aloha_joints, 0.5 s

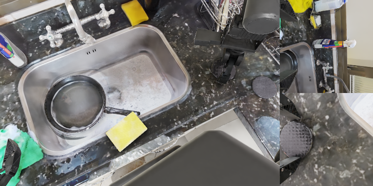R joints -142 -72 148 -123 -84 79 11, 305 -402 161, -8 -9 -99, 72 -70 0, 92. L joints 33 18 52 -157 45 55 -23, 371 337 314, 92 -25 -29, -26 -97 1, 108. Camera 146 24 821, 31 -15 -94, -45 -89 0
[0.575, 0.306, 0.911, -2.741, 0.781, 0.962, -0.409, 1.00, -2.471, -1.257, 2.585, -2.140, -1.471, 1.375, 0.187, 0.85]

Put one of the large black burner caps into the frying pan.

[0.575, 0.306, 0.911, -2.741, 0.781, 0.962, -0.409, 1.00, -2.560, -1.177, 2.552, -2.131, -1.640, 1.426, 0.150, 0.73]
